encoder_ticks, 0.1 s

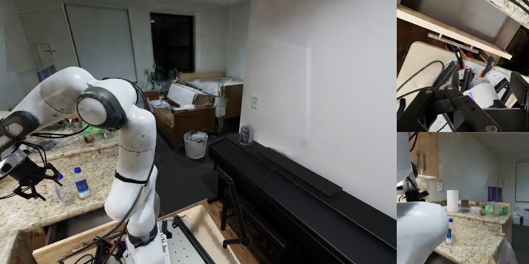R joints 51 -13 8 -132 -8 98 -143, 223 296 226, -5 -41 -91, 44 -83 35, 66. Camera -576 45 757, 80 -43 -41, -47 -88 0
2634,1906,2135,547,1953,3158,419,66

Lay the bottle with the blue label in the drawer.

2632,1911,2131,564,1970,3136,414,66
